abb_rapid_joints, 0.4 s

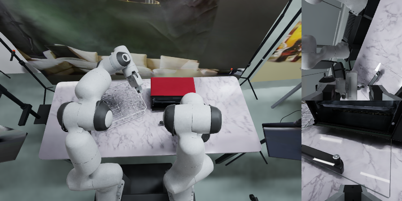R joints 26 15 -37 -159 127 139 -108, 355 -276 55, 56 31 -76, 38 -92 -9, 0. L joints 5 22 -18 -95 -28 76 -86, 481 8 335, -70 -39 -60, 53 29 -80, 40. Camera -113 -40 1241, 50 -2 -87, -4 -100 0
T_ROB_R: MoveAbsJ [25.6,14.9,-36.6,-159.3,127.1,139.3,-107.9], vmax, fine, tool0;
T_ROB_R: g_MoveTo 0.0;
T_ROB_L: MoveAbsJ [4.9,22.1,-18.2,-94.9,-27.9,75.6,-85.7], vmax, fine, tool0;
T_ROB_L: g_MoveTo 40.4;

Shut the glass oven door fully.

T_ROB_R: MoveAbsJ [27.2,-1.1,-36.3,-156.9,119.0,154.8,-84.5], vmax, fine, tool0;
